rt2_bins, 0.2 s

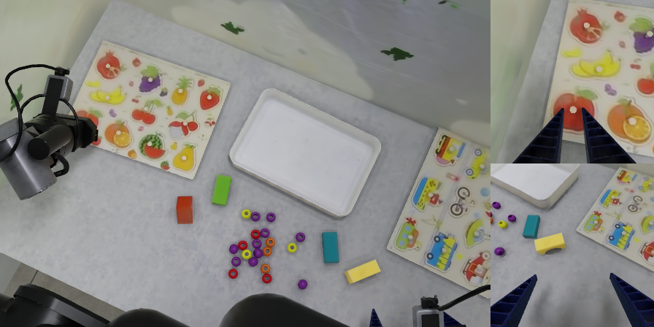R 255 -217 82, 61 36 -71, 51 -86 0, 103. L 345 504 22, 55 15 -82, 27 -96 0, 26. Camera 124 33 1119, 24 11 -96, 41 -91 0

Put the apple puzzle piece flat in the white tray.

0 128 128 128 128 128 128 0 128 128 127 128 128 128 192
